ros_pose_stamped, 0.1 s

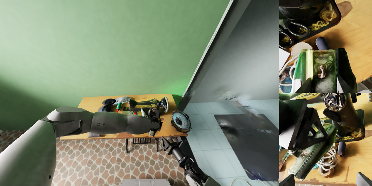R 373 -123 150, 89 35 -30, 22 -89 -39, 67. L 487 -61 114, 43 -19 -88, -41 -91 0, 28. Base. Camera 156 61 788, 71 0 -70, 0 -100 0
right_pose: {position: {x: 0.3729, y: -0.1234, z: 0.1501}, orientation: {x: -0.806, y: 0.018, z: -0.545, w: 0.230}}
right_gripper: {position: 0.0672}
left_pose: {position: {x: 0.4874, y: -0.0613, z: 0.1142}, orientation: {x: 0.948, y: -0.204, z: 0.240, w: 0.051}}
left_gripper: {position: 0.0277}
base: {forward: 0.0000, left: 0.0000, turn_left: 0.000}

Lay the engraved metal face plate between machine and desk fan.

right_pose: {position: {x: 0.3682, y: -0.1240, z: 0.1474}, orientation: {x: -0.807, y: -0.003, z: -0.547, w: 0.221}}
right_gripper: {position: 0.0682}
left_pose: {position: {x: 0.4835, y: -0.0814, z: 0.0979}, orientation: {x: 0.950, y: -0.204, z: 0.231, w: 0.042}}
left_gripper: {position: 0.0000}
